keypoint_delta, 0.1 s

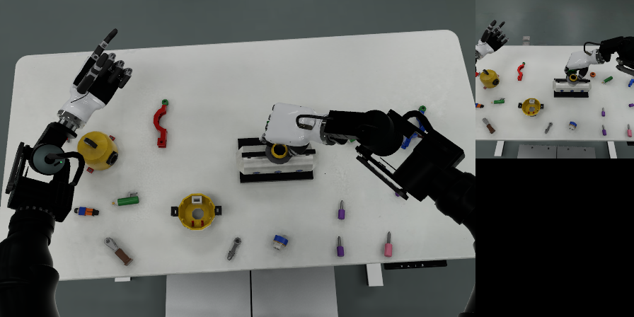R 89 851 288, -16 94 -30, -88 0 47, 35, tips -42 123 189, -44 176 205, -49 122 151, -69 128 142, -89 134 133. L -242 700 450, 44 -73 52, -7 55 83, 103, tips 35 64 194, 36 194 203, 44 111 155, 65 115 148, 87 119 142. Camera 959, 0 95 30, 100 0 0

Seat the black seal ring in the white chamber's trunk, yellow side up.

R500503500469500516530500484t500500500
